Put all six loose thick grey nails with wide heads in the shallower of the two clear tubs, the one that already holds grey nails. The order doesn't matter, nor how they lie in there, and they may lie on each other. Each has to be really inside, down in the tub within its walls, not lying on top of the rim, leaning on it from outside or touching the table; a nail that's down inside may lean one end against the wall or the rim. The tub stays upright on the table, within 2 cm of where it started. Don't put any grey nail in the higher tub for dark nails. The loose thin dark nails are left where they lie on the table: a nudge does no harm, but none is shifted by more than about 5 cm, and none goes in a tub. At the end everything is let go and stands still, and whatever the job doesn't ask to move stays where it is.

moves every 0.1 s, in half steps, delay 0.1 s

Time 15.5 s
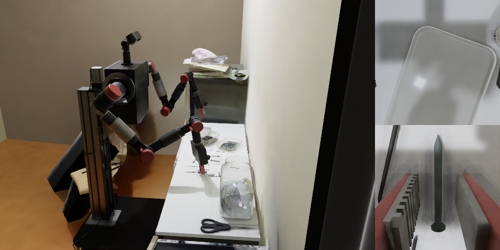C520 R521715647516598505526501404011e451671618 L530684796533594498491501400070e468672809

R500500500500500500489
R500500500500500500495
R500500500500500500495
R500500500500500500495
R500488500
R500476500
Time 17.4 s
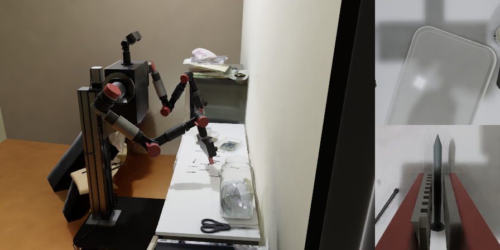C520 R539709669531594515535504406006e458664628 L530684796533594498491501400070e468672809

R577482636512486476495e523462555
R568478637513486474495e519460556
R558476635513486474495e513460553
R543476629510486475495e512460551
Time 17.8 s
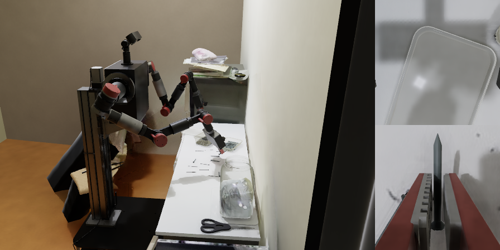C520 R555705698546584527545504411006e462656639 L530684796533594498491501400070e468672809

R533476617508488477495e508462548
R524478601508488479495e505464541
R515480580507490483495e503472533
R509484558504494488495e502478527
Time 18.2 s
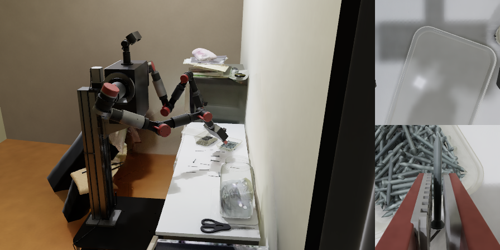C520 R560701720556574537553502415006e463649648 L530684796533594498491501400070e468672809

R504492535501496492495e501486516
R500496514e499496506
hold
hold
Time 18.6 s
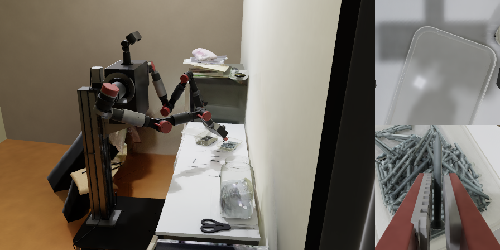C520 R561699725558572538555501416006e463647650 L530684796533594498491501400070e468672809

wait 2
R500516500e502498500
R500544500e500498502
R500550498e499498504
R500524500e500496502
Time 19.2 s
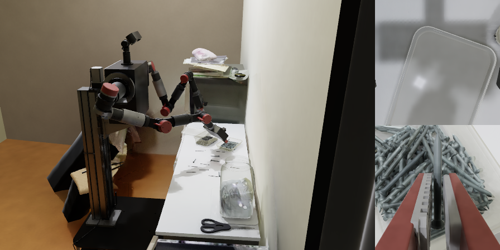C520 R561706724558572538554500416006e463647650 L530684796533594498491501400070e468672809

R500504500
hold
hold
hold
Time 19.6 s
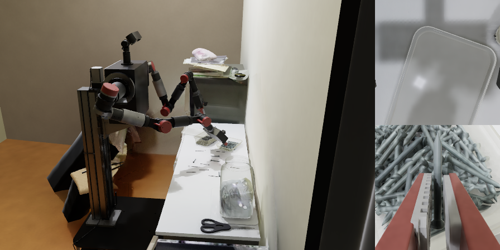C520 R561707725558572538555500416006e463647651 L530684796533594498491501400070e468672809

hold
R500500500500500500515
R500498502500500500515
R500486500500500500509
R500476500
